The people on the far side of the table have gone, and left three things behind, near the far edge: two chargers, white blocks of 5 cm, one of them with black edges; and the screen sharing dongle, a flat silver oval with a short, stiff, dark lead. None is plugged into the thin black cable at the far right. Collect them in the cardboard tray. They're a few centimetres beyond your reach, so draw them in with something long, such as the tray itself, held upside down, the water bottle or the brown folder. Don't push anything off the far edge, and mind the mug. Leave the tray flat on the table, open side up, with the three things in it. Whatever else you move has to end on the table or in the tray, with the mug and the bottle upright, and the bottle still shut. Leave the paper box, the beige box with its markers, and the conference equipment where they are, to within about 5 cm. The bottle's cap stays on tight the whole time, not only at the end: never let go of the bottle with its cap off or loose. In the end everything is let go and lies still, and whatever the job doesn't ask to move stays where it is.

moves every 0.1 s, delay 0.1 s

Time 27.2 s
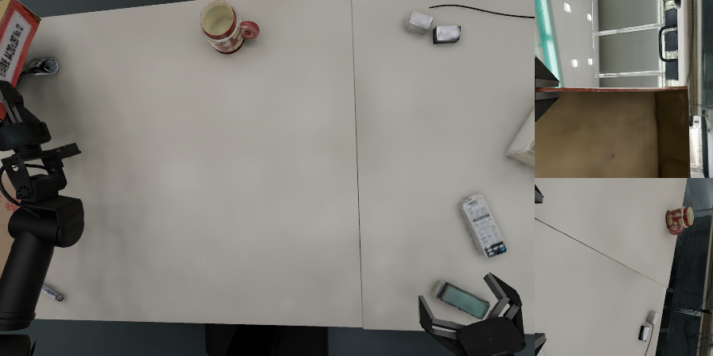C598 R563637206469559574592500538107e533618097 L348632294476480595403497475004e356619161

hold
L499503499496500499496
L499505499491500498496
L500504499490501498496
L501503499490501498496
L501505500494500499496
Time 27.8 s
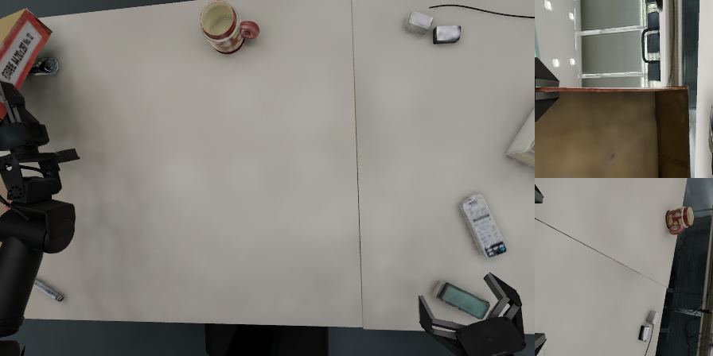C598 R563637206469559574592500538107e533618097 L347635294475495597403497475004e352617159

L501505501
L501508501
L500509501499500499496
L500508502
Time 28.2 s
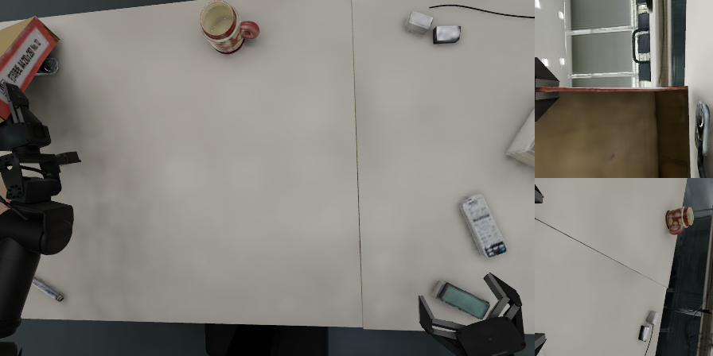C598 R563637206469559574592500538107e533618097 L347637294476497597403497475004e352616159

L500508502
L503504499499500500496
L505501495
L507500493498500500496
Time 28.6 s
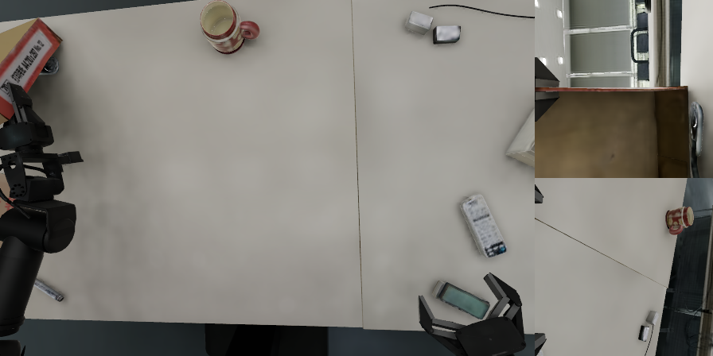C598 R563637206469559574592500538107e533618097 L348639294475498597403497475005e352617159

L507500492498500499496
L508499491497500499496
L508498489497500500496
L509497488497500500496
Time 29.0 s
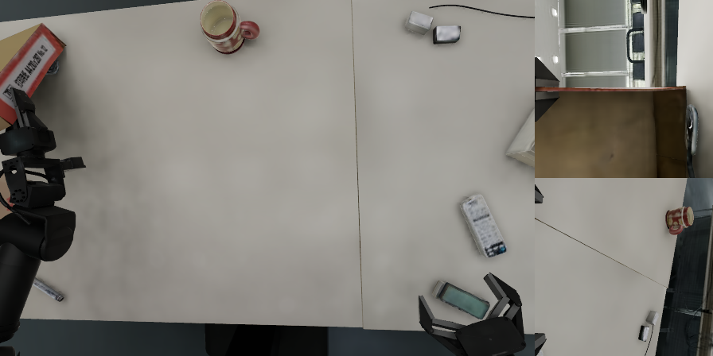C598 R563637206469559574592500538107e533618097 L350638291475501597403497475005e350616156

L510497488497500499496
L510497489
L510497489498500499496
L509497489497499499496
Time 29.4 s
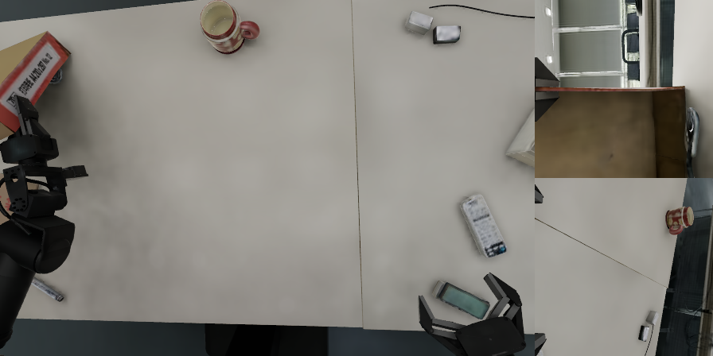C598 R563637206469559574592500538107e533618097 L354637287474504596403497474005e347614153

L509496489
L509496489498500499496
L509497489497500499496
L509496489497500500496
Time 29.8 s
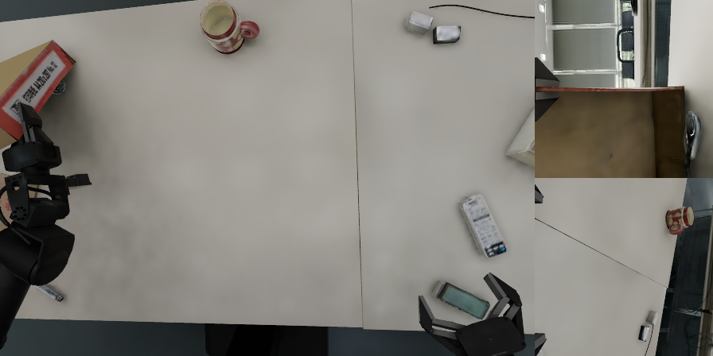C598 R563637206469559574592500538107e533618097 L357635283473508596404498473005e345612150

L509496489497499500496
L509496489
L509497489498500499496
L508498489497500499496
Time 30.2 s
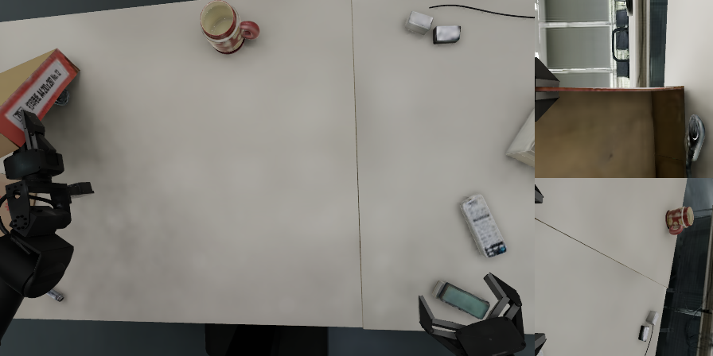C598 R563637206469559574592500538107e533618097 L361634278472511595404497472005e343611148

L509496489497500499496
L509496489
L509497489498500499496
L508497489497499499496
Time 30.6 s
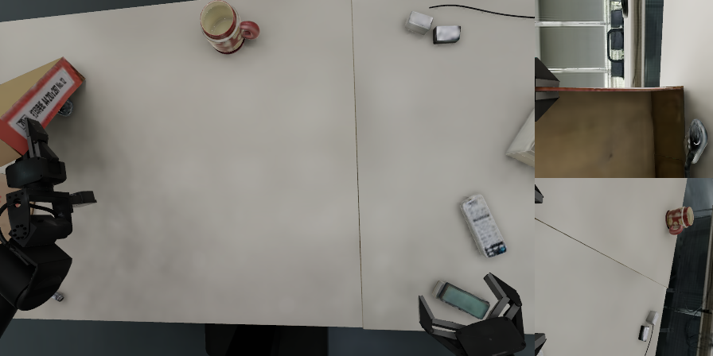C598 R563637206469559574592500538107e533618097 L365632274472516595404498472005e341609146

L509496489
L509497489498500499496
L509498489497500499496
L508496490497499500496
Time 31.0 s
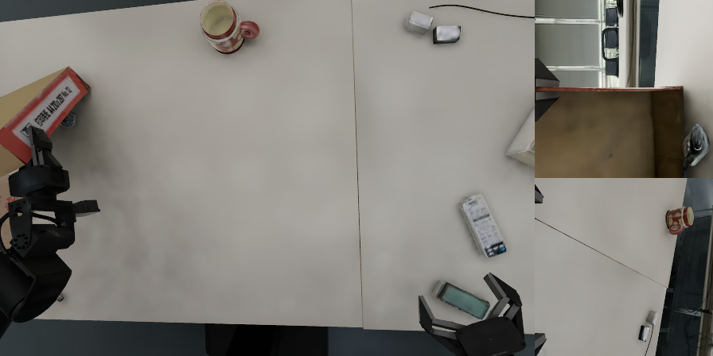C598 R563637206469559574592500538107e533618097 L367631270471519594404498471005e340608145

L508496490497499500496
L509497490
L509497489498500499496
L509498489497500499496
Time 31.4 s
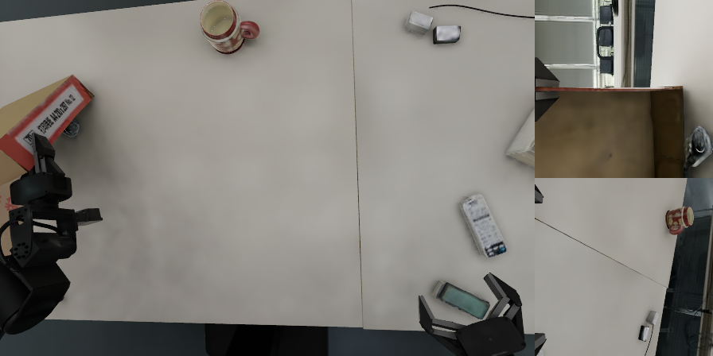C598 R563637206469559574592500538107e533618097 L371630266470522593405497469005e339607145

L508497489498500499496
L508497489498500499496
L508497489497499499496
L508497490
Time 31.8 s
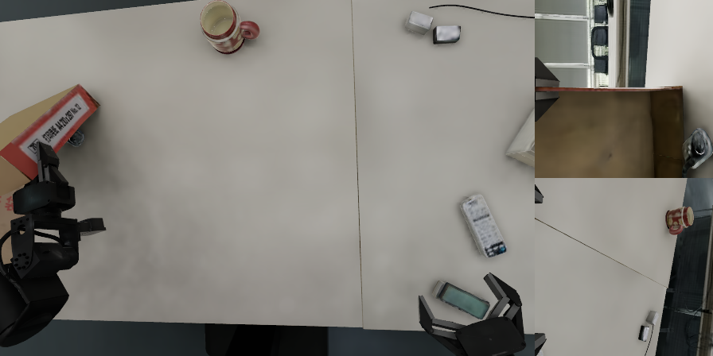C598 R563637206469559574592500538107e533618097 L374629262469526592405498469005e338606144

L509497490498500499496
L509498489497500499496
L508497490
L505498494499500500496
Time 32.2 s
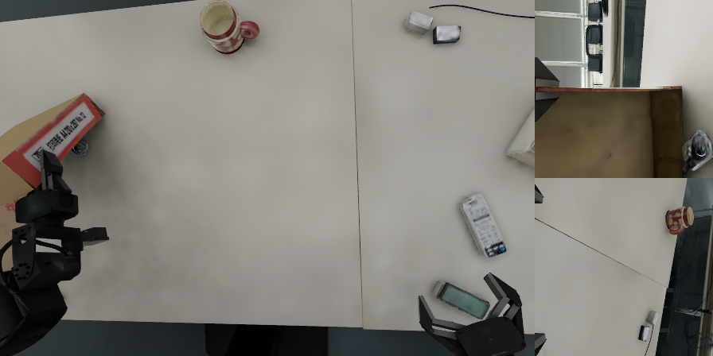C598 R563637206469559574592500538107e533618097 L377628258469529590405498468005e338605144

L504499494498500499496
L505499493
L505498494499500500496
L503500496
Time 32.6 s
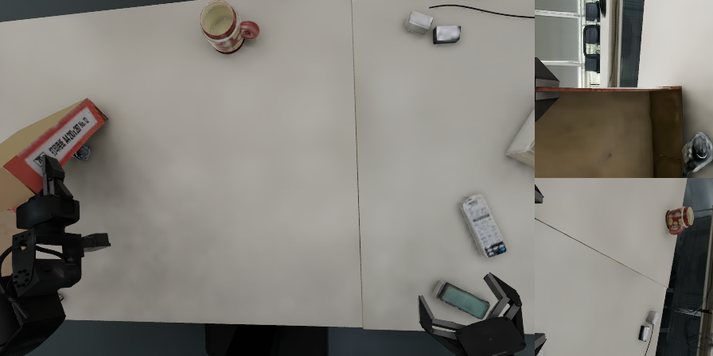C598 R563637206469559574592500538107e533618097 L379627255469531590405498468005e338605143

L502500498
L501496500
L501493500
L501488501505500502496
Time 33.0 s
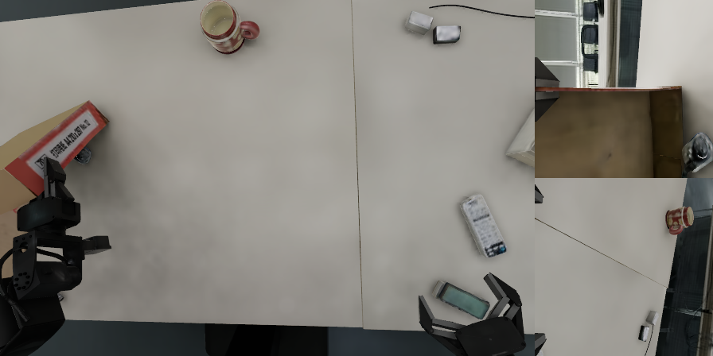C598 R563637206469559574592500538107e533618097 L379627254469532589405498468005e338605143

L500487501510499503496
L502491499511500503496
L502494498511500503496
L500494498511500504496
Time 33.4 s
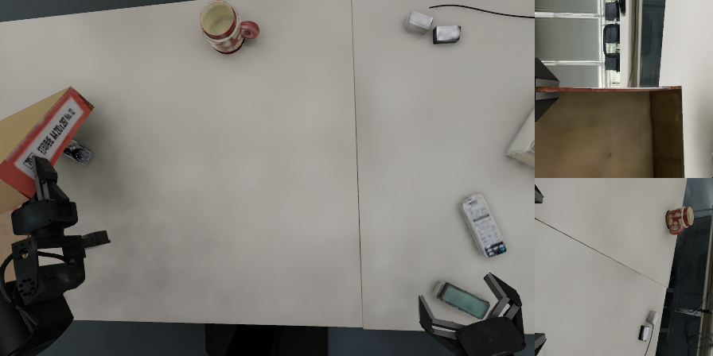C598 R563637206469559574592500538107e533618097 L379620255467517593406498467005e338606142

L501495499511500504496
L501498499506500502496
L501503499
hold
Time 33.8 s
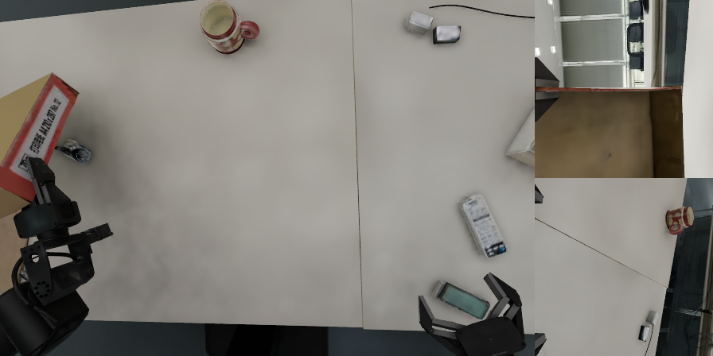C598 R563637206469559574592500538107e533618097 L380618255466504594406497466005e340608140

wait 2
L505499501499502497496e500499501
L519494503500508488496e498497503
L536481504502514478496e496495507
L545469503504518471496e495492509
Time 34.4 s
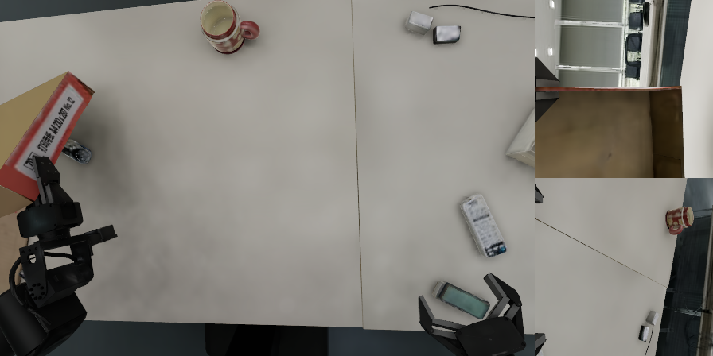C598 R563637206469559574592500538107e533618097 L385617256475508596404509474005e339607141

L547459500505519467496e495491510
L539455498505517467496e494490510
L529456497505513470496e495491509
L518463497504509476496e496493507
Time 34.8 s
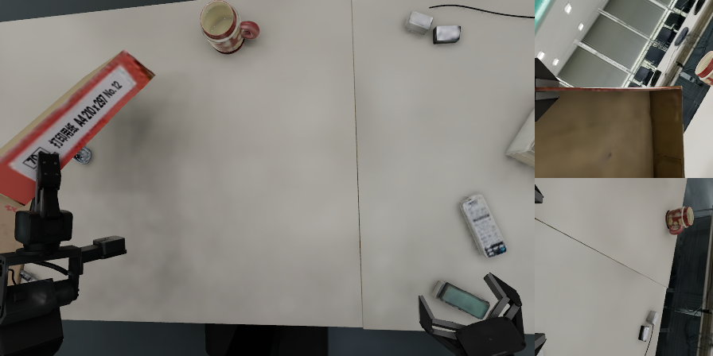C598 R563637206469559574592500538107e533618097 L403600256505505600419558501005e337603144

L510476498503506485496e497495505
L504489499502502494496e498497502
L502497499
L501498499
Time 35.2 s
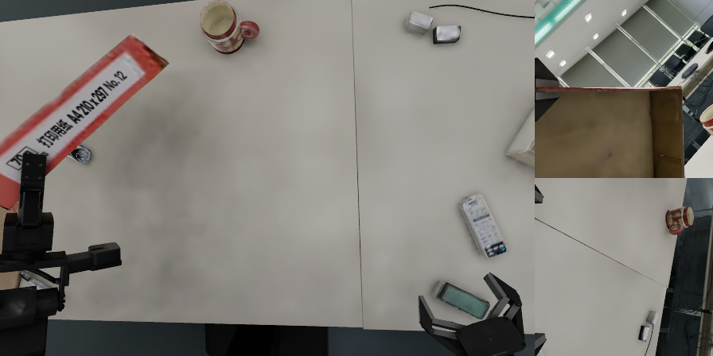C598 R563637206469559574592500538107e533618097 L405594256510501599427568506005e336602146

L501497500
L501498500
hold
hold
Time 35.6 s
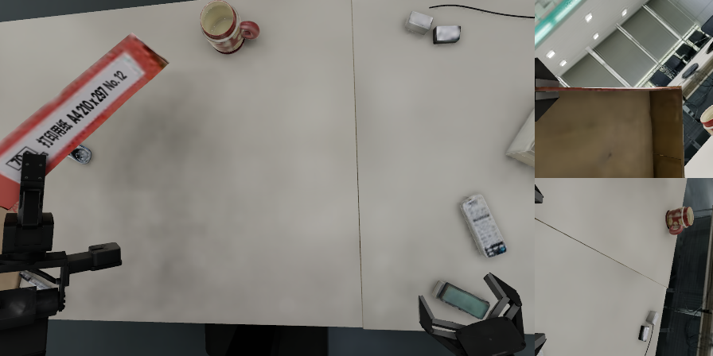C598 R563637206469559574592500538107e533618097 L405594256510501600427568507005e336602146

hold
Le499498500
L503502500499502498496e500499500
L505505500497503496496e501502498
L507509500496503493496e502504498
L510511500495504491496e504506498
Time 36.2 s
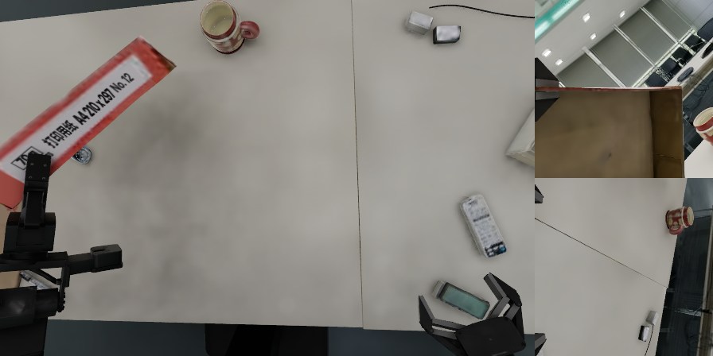C598 R563637206469559574592500538107e533618097 L407595256513503599430571507005e336602146

L512514500494506489496e505508497
L512515500494506486496e506509495
L512517500493505484496e507510495
L514517499493505482496e508512495
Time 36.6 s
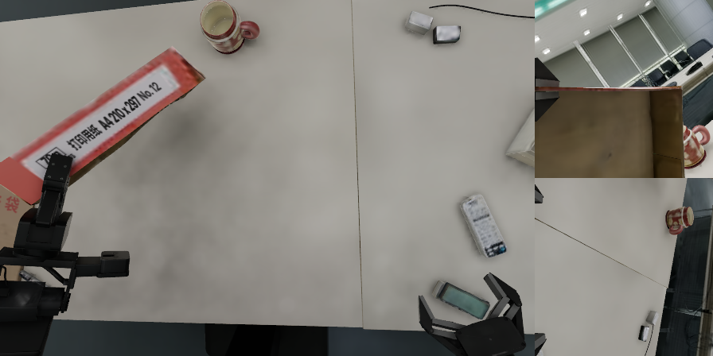C598 R563637206469559574592500538107e533618097 L413600256523506597446584507005e339606145

L515517499492506480496e509512494
L514517498492505478496e509513494
L512515499492503477496e510513493
L511516499492502476496e512514493
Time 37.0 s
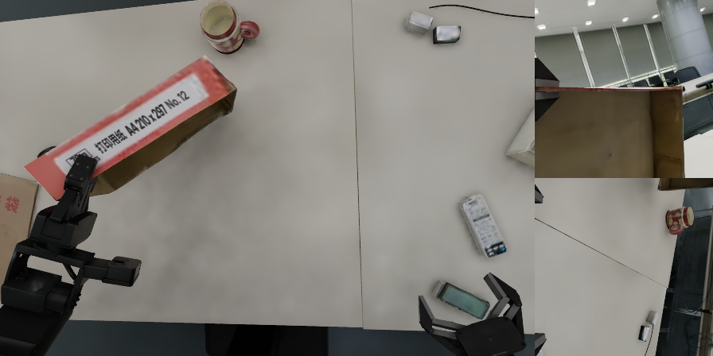C598 R563637206469559574592500538107e533618097 L419605255533507594474597502005e342611143

L510516499492501474496e512514492
L507517499491500473496e513514491
L504518499490498473496e514514490
L501519500490495472496e514514490
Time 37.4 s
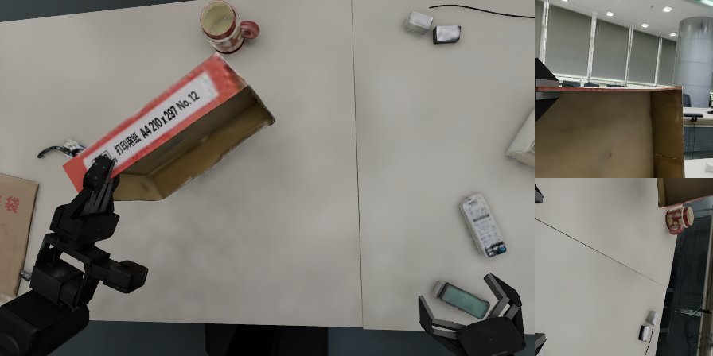C598 R563637206469559574592500538107e533618097 L423611255536503593513599492005e347616140

L499521500490493472496e515513490
L498524499490493473496e515513489
L496527498489491474496e516512488
L494530497488489474496e516511488
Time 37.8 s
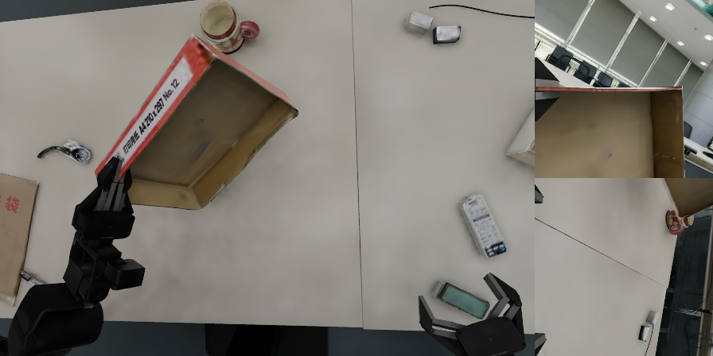C598 R563637206469559574592500538107e533618097 L423618255527501596553584484004e354622136

L494533495487489475496e516511488
L494536492486488478496e516510488
L494537490486487479496e516509489
L497538487485487480496e516508489
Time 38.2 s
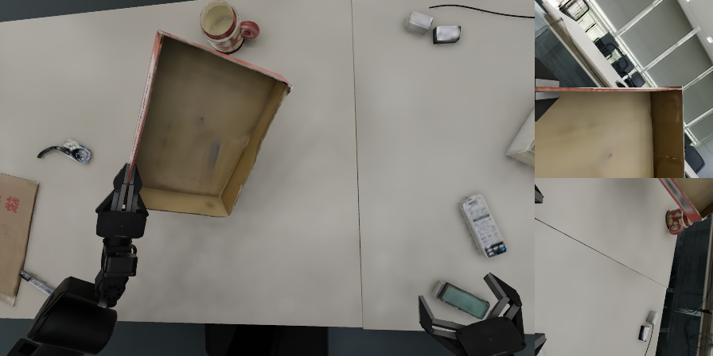C598 R563637206469559574592500538107e533618097 L420631253512510599581556484004e360626132

L499540485485488482496e516508489
L500539483485488484496e515507489
L501538481484489486496e514506490
L503535480485490488496e514505491
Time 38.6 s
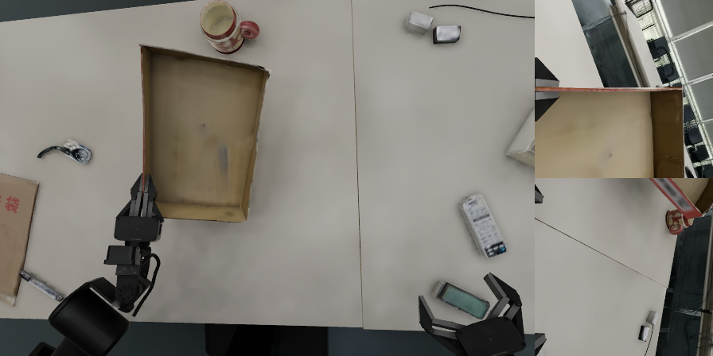C598 R563637206469559574592500538107e533618097 L419646246499529596595530492004e367629128

L504532479486490489496e513504491
L505530478486491490496e512504491
L506526479488493492496e510503492
L506523481489494493496e509502493
